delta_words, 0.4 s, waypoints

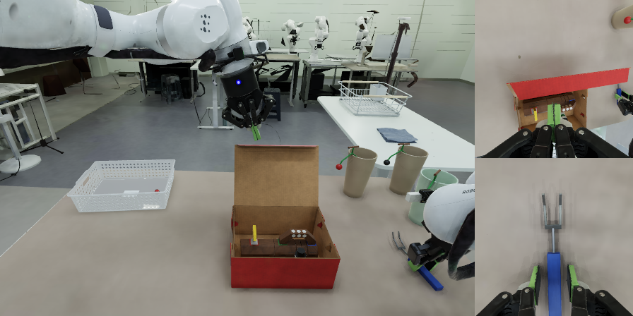R 451 523 444, -5 97 25, 99 1 15, 36. L 49 251 601, 32 94 10, 95 -32 -1, 1. Camera 540, 1 47 88, 100 -1 0

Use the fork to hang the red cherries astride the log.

R right 0 close 36 L right 1 up 12 tipaway 0 close 1
